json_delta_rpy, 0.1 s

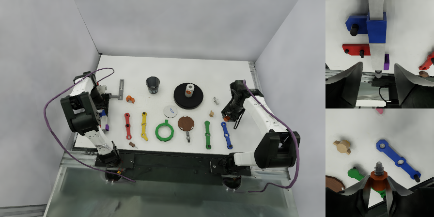R 242 -286 110, 18 -15 -97, -62 -78 0, 25. L 242 413 73, -7 -2 -100, 16 -99 1, 53. Camera -159 42 930, 47 3 -88, 6 -100 0

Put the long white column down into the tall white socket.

{"right": {"position": {"x": 4.3, "y": 9.7, "z": -1.5}, "rotation": {"roll": 0.1, "pitch": 0.0, "yaw": -1.3}, "grip": 0.00}, "left": {"grip": 0.54}}
